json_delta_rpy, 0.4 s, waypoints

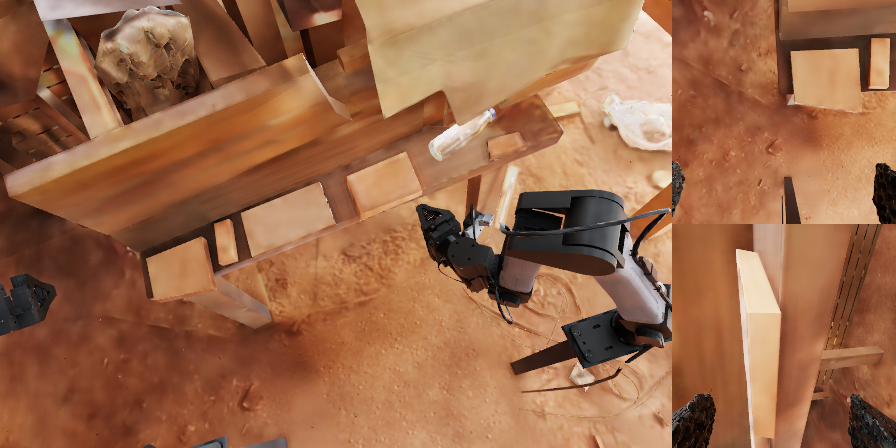R 336 -177 -4, 94 22 -27, -25 -11 -96, 68. L 281 487 307, 49 -1 -87, 0 -100 1, 94. Camera -11 10 839, 43 0 -90, -28 -95 -13

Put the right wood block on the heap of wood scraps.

{"right": {"position": {"x": 46.3, "y": 32.6, "z": -1.8}, "rotation": {"roll": 1.6, "pitch": -6.7, "yaw": -4.9}, "grip": 0.74}, "left": {"position": {"x": 0.0, "y": 0.0, "z": 0.1}}}
